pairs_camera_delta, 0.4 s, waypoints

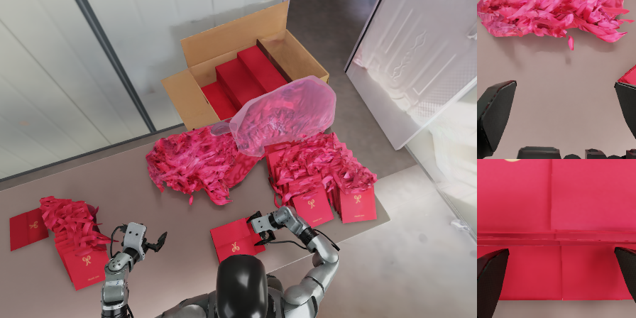R 54 288 1018, -69 54 48, -34 -83 43, 82. L -274 229 839, 27 -39 88, 95 26 -17, 82. Camera 1059, -1 -44 -90

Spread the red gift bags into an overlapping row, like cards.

R: position x=-24 y=+6 z=-5 rotation rx=+0.1 ry=-0.3 rz=+0.3
